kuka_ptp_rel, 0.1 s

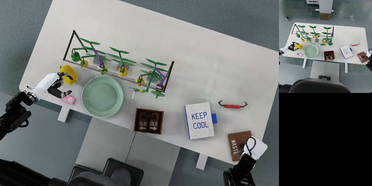R joints 66 -59 -21 79 -71 -7 -31, 402 -480 57, 7 16 -98, 90 -43 0, 71, tips -27 103 191, -28 191 205, -38 125 157, -59 130 148, -79 136 140. L joints -21 76 -29 -93 41 4 -16, 378 344 188, 21 -87 -45, 94 30 -13, 48, tips 9 108 197, 10 189 202, 23 127 151, 45 133 146, 66 138 140. Camera 279 -9 1560, 12 5 -99, 35 -94 0

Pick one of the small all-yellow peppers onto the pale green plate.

R: GRIP(75.0)
L: PTP_REL {A1 -0.33, A2 -0.93, A3 0.05, A4 0.28, A5 0.46, A6 0.66, A7 1.10}
L: GRIP(55.1)
